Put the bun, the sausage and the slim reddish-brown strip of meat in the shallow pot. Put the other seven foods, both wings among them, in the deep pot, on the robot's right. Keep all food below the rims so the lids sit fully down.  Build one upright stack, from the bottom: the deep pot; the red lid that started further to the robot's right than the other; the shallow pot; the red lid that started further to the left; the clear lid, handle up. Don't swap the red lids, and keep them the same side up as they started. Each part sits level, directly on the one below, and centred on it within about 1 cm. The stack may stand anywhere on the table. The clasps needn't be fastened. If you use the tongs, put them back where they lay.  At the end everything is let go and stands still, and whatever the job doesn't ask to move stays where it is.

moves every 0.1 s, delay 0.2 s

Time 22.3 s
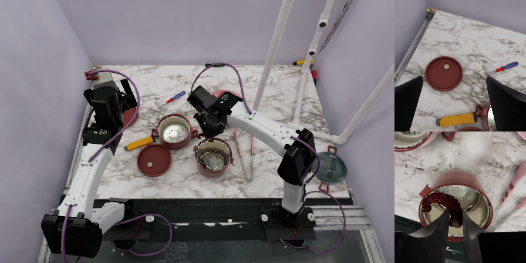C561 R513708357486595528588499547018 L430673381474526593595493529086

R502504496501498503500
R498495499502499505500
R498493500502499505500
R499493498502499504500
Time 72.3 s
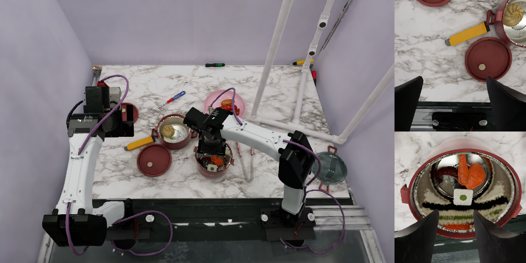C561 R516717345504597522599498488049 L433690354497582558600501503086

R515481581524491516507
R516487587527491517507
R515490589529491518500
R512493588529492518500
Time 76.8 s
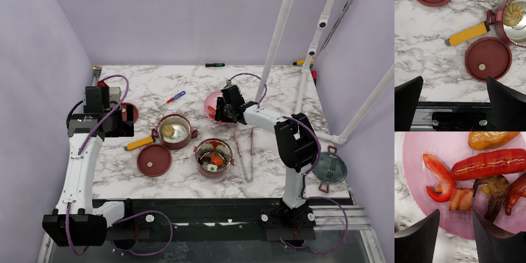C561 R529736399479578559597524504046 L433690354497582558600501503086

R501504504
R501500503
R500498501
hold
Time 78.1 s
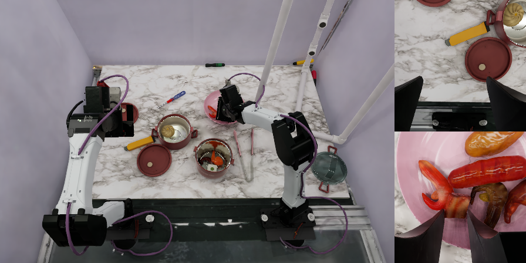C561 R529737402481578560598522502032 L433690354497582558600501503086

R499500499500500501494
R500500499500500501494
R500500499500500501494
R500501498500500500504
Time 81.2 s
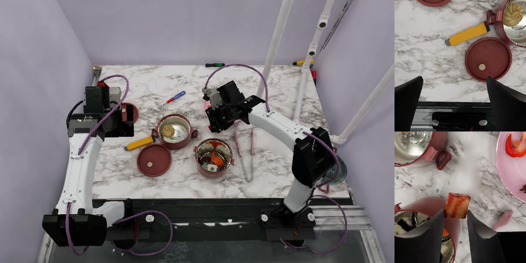C561 R518715371453584528568515571031 L433690354497582558600501503086

R481479442504452498500
R480483449504457499500
R480487455504462501500
R486497470502474501500
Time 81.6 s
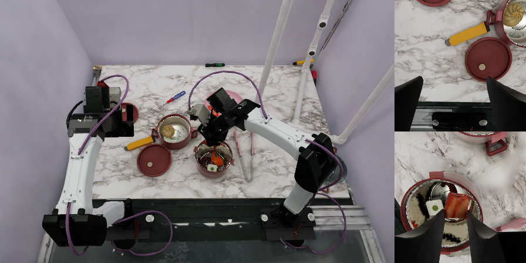C561 R512711354450586507531511594031 L433690354497582558600501503086

R493506482501484502500
R497505491500492502500
R498504494499495502500
R494498499499497503500
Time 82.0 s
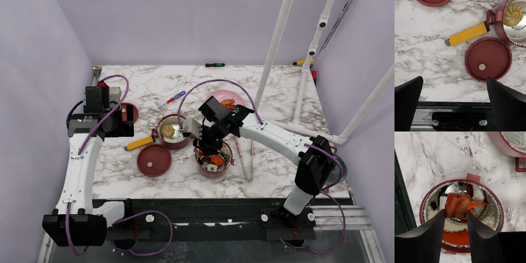C561 R509712345451587497507508599031 L433690354497582558600501503086

R493495500500497504500
R493495500499497504500
R493496500499497504500
R493496500499498504500
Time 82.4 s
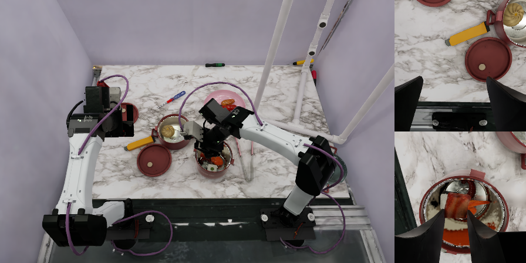C561 R510713344452588496506508599031 L433690354497582558600501503086

R494496500500498503500
R495496501
R497497502
R498498502
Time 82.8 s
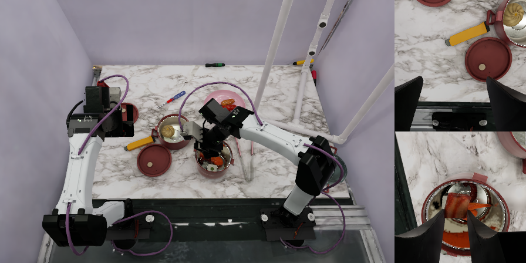C561 R509713343450586494504509600031 L433690354497582558600501503086

R498498502
hold
hold
hold
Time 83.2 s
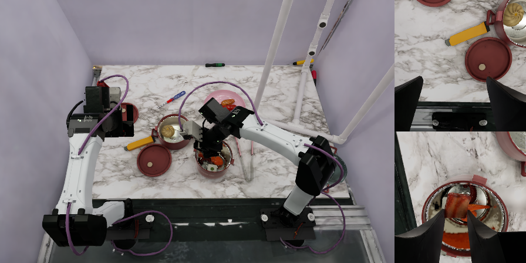C561 R508712344449586494503509600031 L433690354497582558600501503086

R501502500
R501502500
R501502500
R501502500
R501502500
R501502500
R502512502500501500500
R502522504501502500500
R502535505502502501500
R502545504503502501500
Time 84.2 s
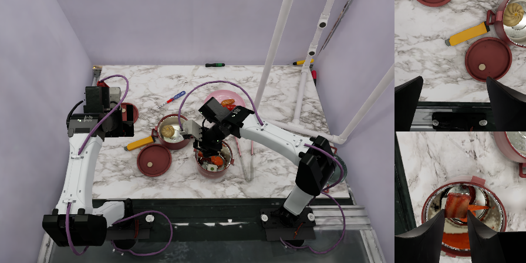C561 R508711344448585494503508600031 L433690354497582558600501503086

R500544504503502502500
R497540505503501502500
R498534504502501501500
R502531501500501499500
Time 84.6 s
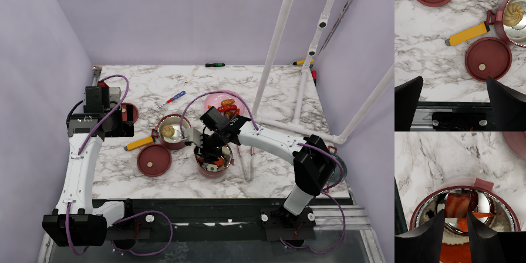C561 R509723343448585495503508600031 L433690354497582558600501503086

R504523499
R504515499
R504510499500501499514
R505510499499501498511
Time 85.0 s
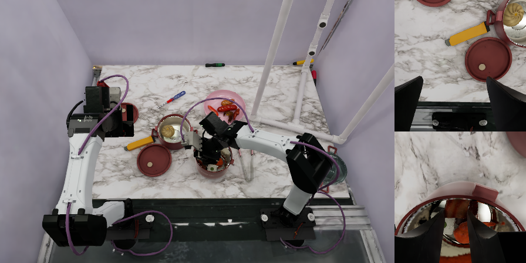C561 R508730344447585496503507600031 L433690354497582558600501503086

R505510498499501498509
R506510497
R506510497
R505507498
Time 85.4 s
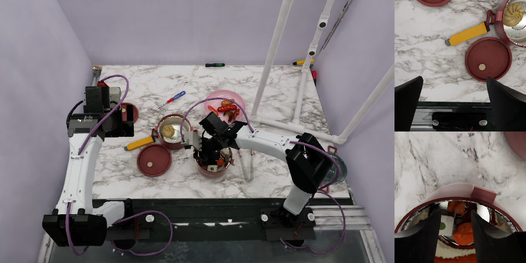C561 R508730344446584496503506600042 L433690354497582558600501503086

R503504500
R501501501
hold
hold
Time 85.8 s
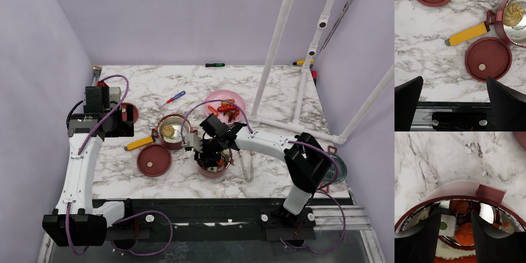C561 R509732343448585495503508600042 L433690354497582558600501503086

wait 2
R501487499
R501474498
R504456499499501498500
R506438500499502498500
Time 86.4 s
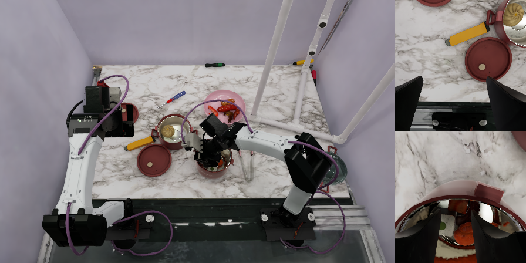C561 R509732343449586495503507600042 L433690354497582558600501503086

R508433508501509497500
R513438513503516496500
R519455525505528493500
R521468535507537491500
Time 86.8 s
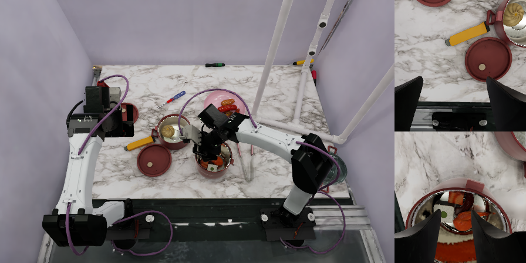C561 R508719346449586498507506600042 L433690354497582558600501503086

R522478542508542490500
R522483546508545490500
R522491546508546490495
R524498545507546489495
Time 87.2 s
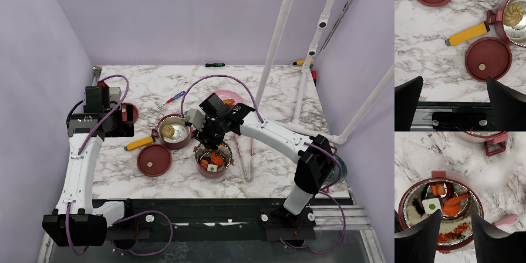C561 R512710356458589519537498593042 L433690354497582558600501503086

R526500543507546489500
R527498543508546489500
R528498543509547489500
R530499541509547489500
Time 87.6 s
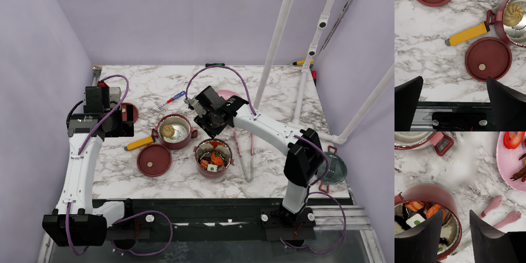C561 R517712369480591537570487570038 L433690354497582558600501503086

R533501540509546488500
R536503538509546487500
R538506538510544487500
R539508537511543487500
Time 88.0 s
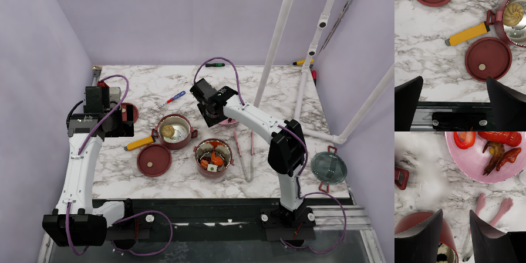C561 R522715383506588546591476534038 L433690354497582558600501503086

R536512534511536488500
R532513532510530490500
R526514519507519491500
R519512510504511493500
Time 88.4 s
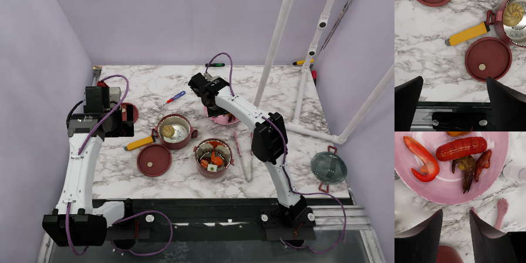C561 R530722396532583546594466496038 L433690354497582558600501503086

R514503502503506494500
R509497500502503495500
R508496500502502496500
R508496500502502496500
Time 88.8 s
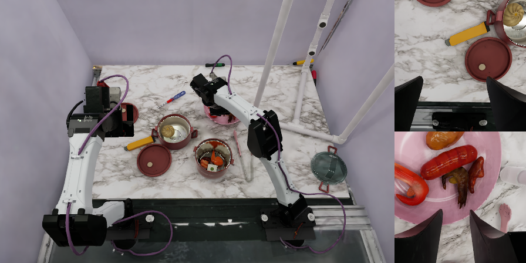C561 R533727399540581543592463484038 L433690354497582558600501503086

R508496500502502496500
R507495501502501496500
R507495501502501496500
R505496500501501497500
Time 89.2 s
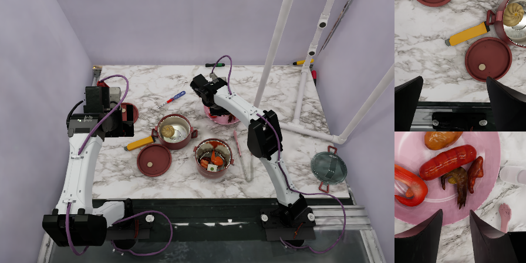C561 R534727399541580544591463483038 L433690354497582558600501503086

R504497499
R503498498
R502498498
R501499498
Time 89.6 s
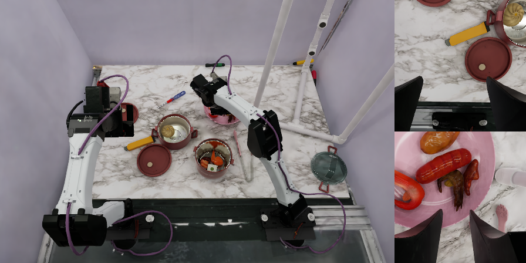C561 R535727400543578545590461482038 L433690354497582558600501503086

hold
hold
hold
hold
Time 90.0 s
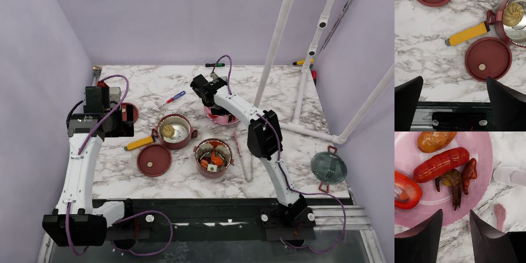C561 R535727399544578544590460482038 L433690354497582558600501503086

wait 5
R503507502500499501494
R508515504499499502494
R510522506499499502491
R509520510500498504494
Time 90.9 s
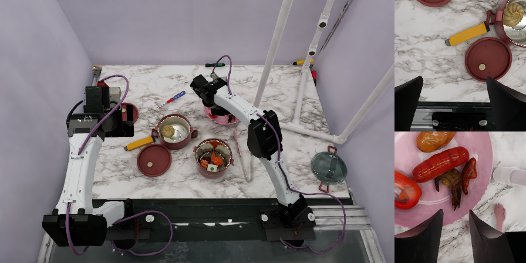C561 R536727399544578544590460482036 L433690354497582558600501503086

R503514513502497505500
R499511512503496506500
R497507508502496505500
R496506504502496504500
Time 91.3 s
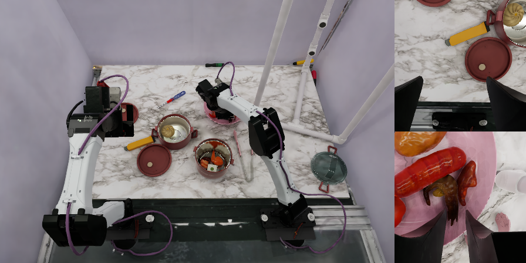C561 R542737400547579540588457482027 L433690354497582558600501503086

R496503502501496504500
R496502500500496503500
R496502499499497503500
R496501499498497503500
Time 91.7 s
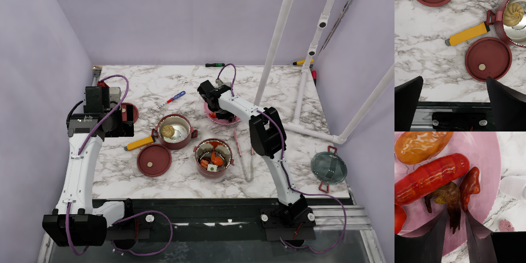C561 R542738401545578543589459482027 L433690354497582558600501503086

R496501498498497503500
R496502498498497502500
R496501498499498503500
R496501498499499502500
